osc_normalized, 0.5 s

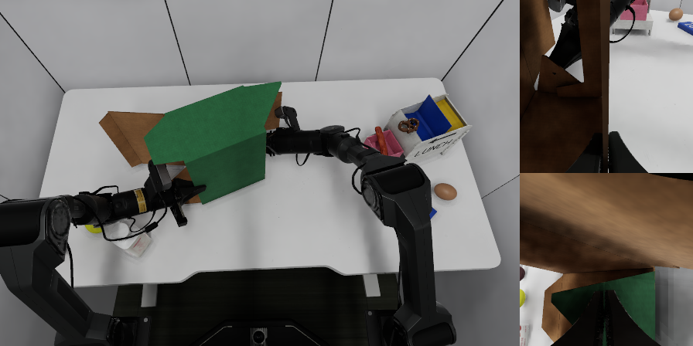R 469 7 65, 23 87 -45, 38 -50 -78, 0. L 326 135 110, 38 -86 -34, -92 -40 1, 2. Camera 1 -1 880, 42 -1 -91, -1 -100 0

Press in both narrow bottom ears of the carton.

[0.056, -0.292, 0.011, -0.007, 0.004, 0.001, 1.00, 0.002, 0.001, 0.001, 0.000, 0.000, 0.000, 1.00]
